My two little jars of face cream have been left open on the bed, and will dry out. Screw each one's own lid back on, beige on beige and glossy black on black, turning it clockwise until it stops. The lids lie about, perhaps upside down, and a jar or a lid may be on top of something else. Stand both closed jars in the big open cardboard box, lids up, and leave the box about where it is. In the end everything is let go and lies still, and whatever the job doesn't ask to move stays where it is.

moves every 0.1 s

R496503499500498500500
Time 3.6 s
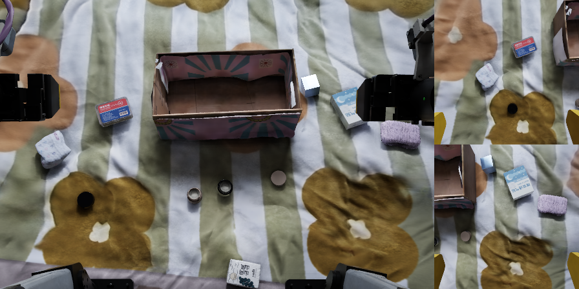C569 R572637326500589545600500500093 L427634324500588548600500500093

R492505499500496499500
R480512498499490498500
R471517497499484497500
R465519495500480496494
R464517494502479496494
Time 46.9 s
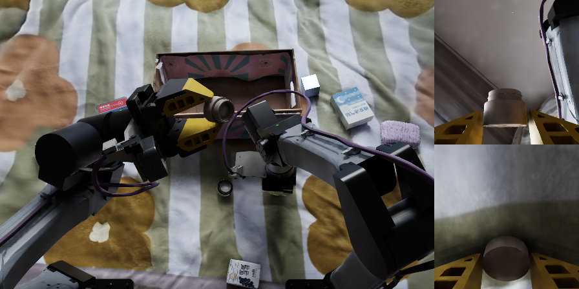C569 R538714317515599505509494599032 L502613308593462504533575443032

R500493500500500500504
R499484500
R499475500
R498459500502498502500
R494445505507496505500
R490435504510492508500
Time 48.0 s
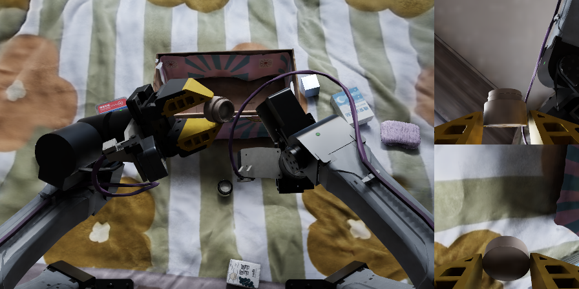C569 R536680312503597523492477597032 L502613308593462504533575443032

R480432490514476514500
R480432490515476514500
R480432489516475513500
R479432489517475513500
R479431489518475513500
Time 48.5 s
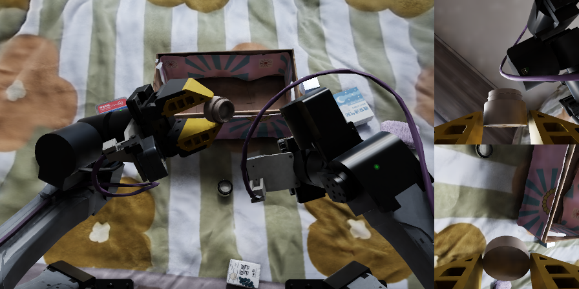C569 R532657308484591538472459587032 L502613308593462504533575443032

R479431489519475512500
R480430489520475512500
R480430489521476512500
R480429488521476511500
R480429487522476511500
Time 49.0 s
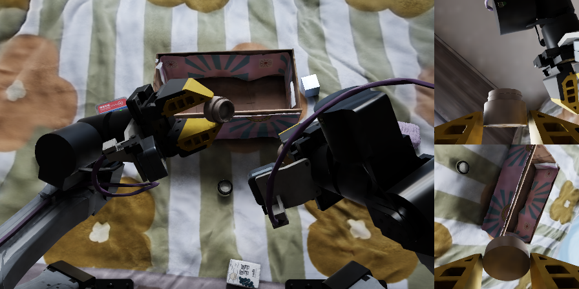C569 R528635304465580549457440568032 L502613308593462504533575443032

R480428487523476511500
R481428486524476511500
R481427486525477510500
R482426485526477510500
R481430486526478509500
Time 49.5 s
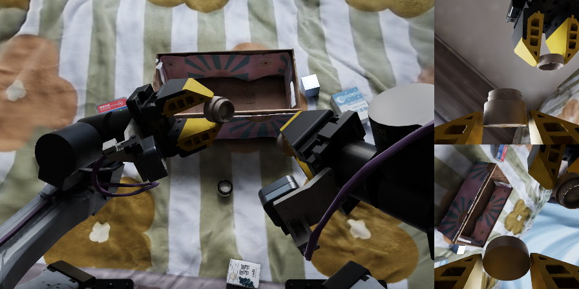C569 R524613299447564556450423540032 L502613308593462504533575443032

R481433488525479509500
R479445491521480508500
R477454495518482507500
R474470500512484505500
R473477503510487505500
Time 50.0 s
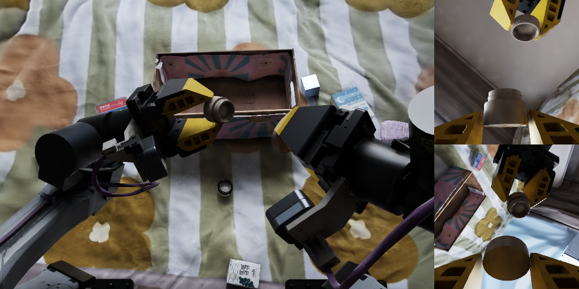C569 R520603296437556554445419520032 L502613308593462504533575443032

R476479504508489506500
R479478504509491507500
R481477504509492508500
R481478504508493508500
R482479505508493508500
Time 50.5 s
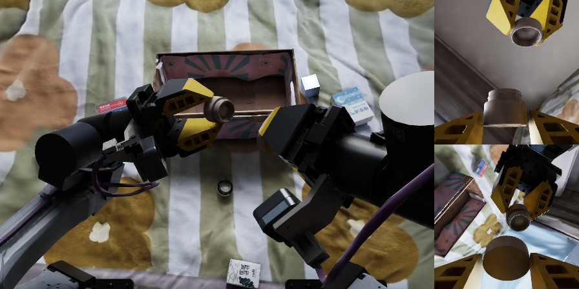C569 R516605296436558550442420518032 L502613308593462504533575443032

R482480506507493508500
R482480506507494508500
R484480505508494508500
R485479505508494509500
R487478504508495509500
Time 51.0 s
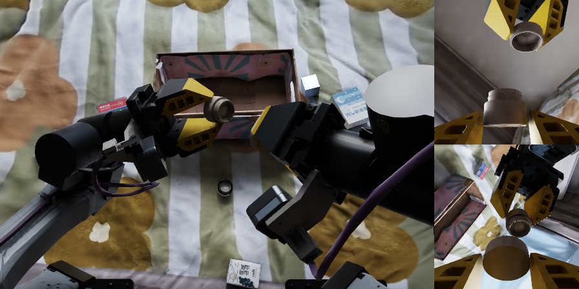C569 R515606297435559549442421518032 L502613308593462504533575443032

R487477503508495509500
R488477503508495509500
R488477504508495509500
R488477504508495509500
R488477504508495509500
R488477504508495509500
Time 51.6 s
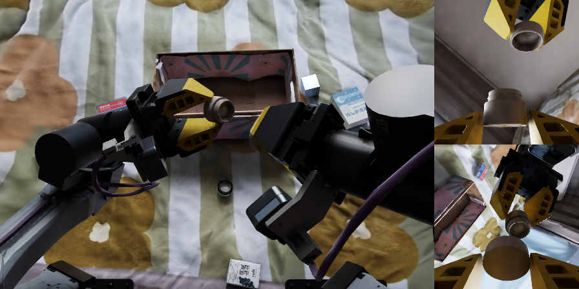C569 R514606297435559548442421518032 L502613308593462504533575443032

R488477504508495509500
R488477504508496508500
R488477504508496508500
R489477504509496508500
R489477504509496509500
R490476504509496509500
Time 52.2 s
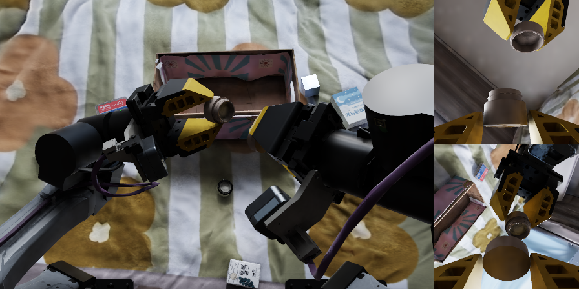C569 R514606297435559548442421518032 L502613308593462504533575443032

R489477505508496508500
R489478505508496508500
R490477504509496508500
R490476504509496509500
R490476504509496509500
R490477504508496508500
R489477504508496508500
R490477504508496508500
R490476503509496509500
R490476503508496509500
R490478504508496508490
R488479506508496508490
R488481507507496507490
R486483509507495506490
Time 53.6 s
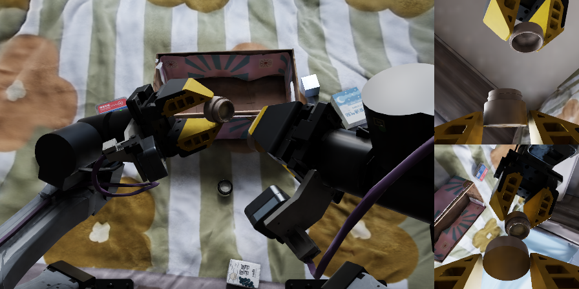C569 R514606297435559548441421517032 L502613308593462504533575443032

R484486512506495505490
R483488514505494505490
R484486511506494506490
R486485510506495506490
R486485510506495506490
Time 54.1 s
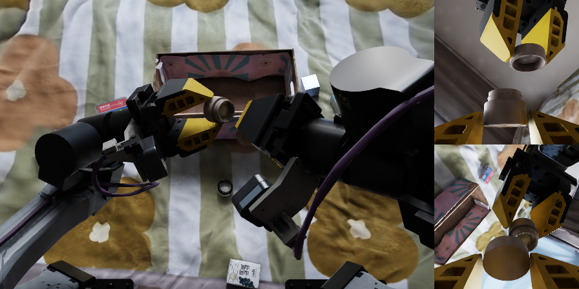C569 R511609300437563545438424519032 L502613308593462504533575443032

R486484510506495507490
R487483509506495507490
R487484510506495507490
R487484510506495507490
R487483509506495507490
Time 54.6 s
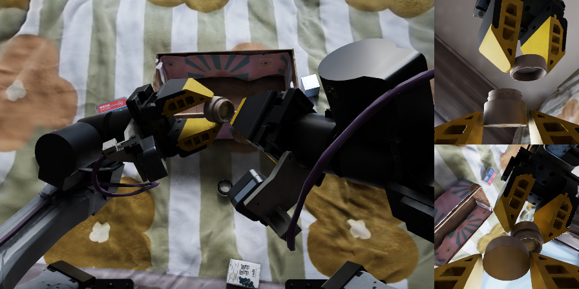C569 R510611302437565543436426519032 L502613308593462504533575443032

R487483509506495507490
R488482508506496507490
R489481507507496508490
R490480506507496508490
R491479506507496508490
R490479506507496508490
R491479506507496508490
R490479505507496508490
R491478505508496508490
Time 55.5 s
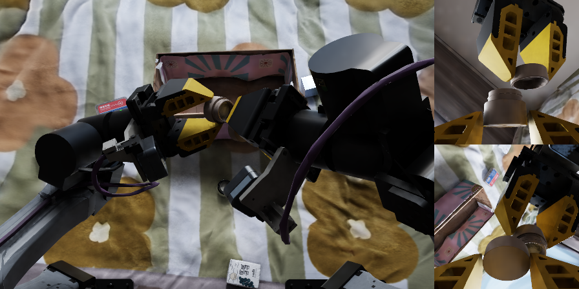C569 R509613303438567541435427520032 L502613308593462504533575443032

R491479505507496508490
R491479505507496508490
R491478505507496509490
R490479505507496509490
R491479505507496508490
R490479505507496508490
R490479505508496508490
R490479505507497508490
R491479505507497508490
R491479505507497508490
R491479505507497508490
R491479505507497508490
R491479505508497508490
R491479505507497508490
R491479505507497508490
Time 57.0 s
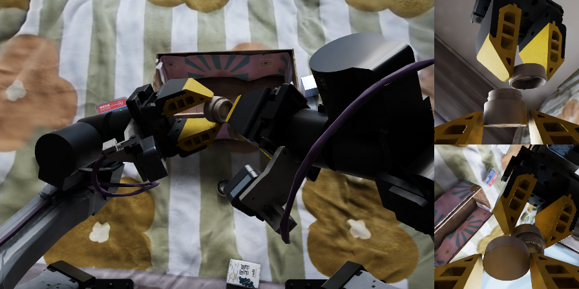C569 R509612303437566541435426519032 L502613308593462504533575443032

R491480504507497508490
R492480504507497508490
R492480504507497508490
R492481504507497507490
R492481504507497507490
R493481504507496507490
R494480504507496507490
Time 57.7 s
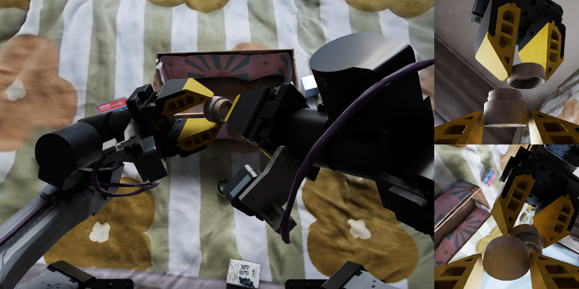C569 R508612303437566541435426519032 L502613308593462504533575443032

R495480504507496507490
R495479503507496506490
R495480503507496506490
R495480503507496507490
R495481503506496506490
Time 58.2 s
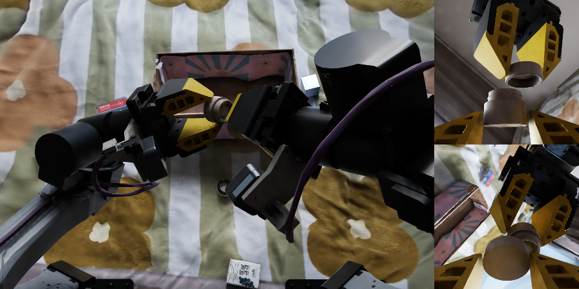C569 R509611303436565541435426517032 L502613308593462504533575443032

R495482503506497506490
R494482502506497506490
R494482502506497506490
R494482502505497506490
R494482502506497506490
R494482502506497506490
R494482502506497506490
R494482502506497506490
R494482502505497506490
R495483503505498506490
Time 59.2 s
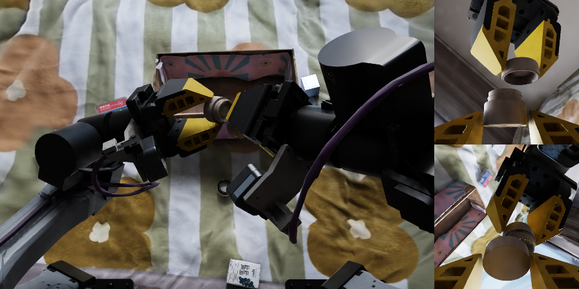C569 R508610303434563541436424515032 L502613308593462504533575443032

R496486503504499505490
R497491504504499504490
R497491504503499503490
R497492504503499503490
R497492503503499503490
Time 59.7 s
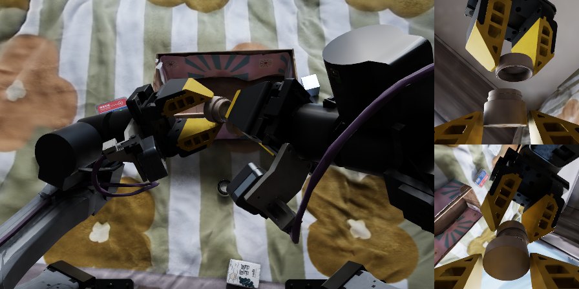C569 R508609303433562541437423514032 L502613308593462504533575443032

R498492503503500503490
R498492503503500503490
R498492503503500503490
R498492503503500503490
R498492503503500503490
R498493503503500502490
R499495502
R500496501
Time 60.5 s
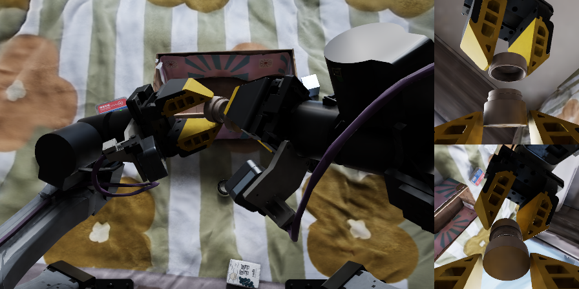C569 R507607304432560542439422512032 L502613308593462504533575443032

R500497500
R500498500
R500498500
R499499502
R498501503
R497504505500500499490
R496506506
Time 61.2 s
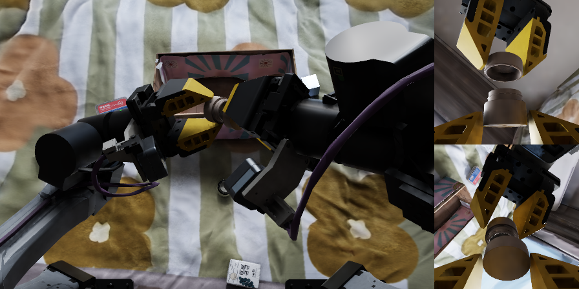C569 R507607304431559543439421511032 L502613308593462504533575443032

R495509507499500498490
R495511507498500497490
R495513508497500496490
R495515508497500496490
R495515507497500496490
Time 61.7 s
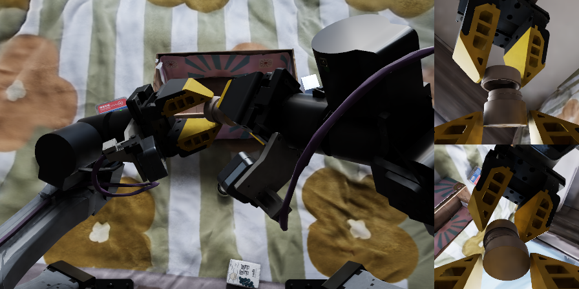C569 R505608306432560542438422512032 L502613308593462504533575443032

R496514506497500496490
R496515507496500496490
R495517508496500496490
R500500500500500500490
R500500500 L500498498
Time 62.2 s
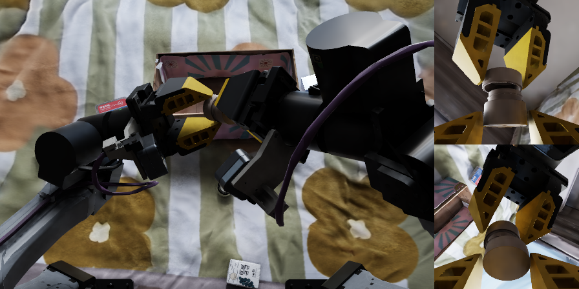C569 R505609307433561541438423513032 L502613309593463505533575442032

L500498498
L500498498
R502499498 L500498498
R503498496 L500498498
R505497495502499501490 L500498498
R507495493 L500498498
R506496493 L500498498
R504498494 L500498498
R503501495 L500499499
R502501496 L499499499
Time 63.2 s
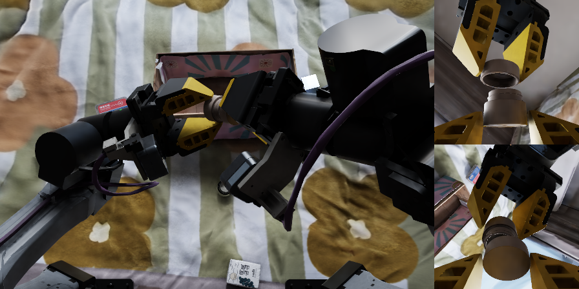C569 R506607306432559542439422511032 L502613309593463505533575442032

R502502496
R502501496
R502502496
R502501496
R502501496
R502502496
R502501496
R502501496
R502502496
R502502496
R502501496
R502501496
R502501496
R502501496
R502502496
R502501497
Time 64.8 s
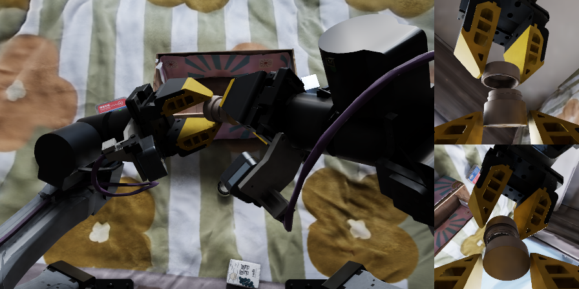C569 R506607306432559543439422511032 L502613309593462504533575443032

R502502497
R501503498
R501503498
R501503498
R501503498
R500503498
R499504498500500498490
R498506500499500497490
R498508502499500497490
R497510504498500496490
R496512506497500496490
R495515507496501495490
R494516508496501495490
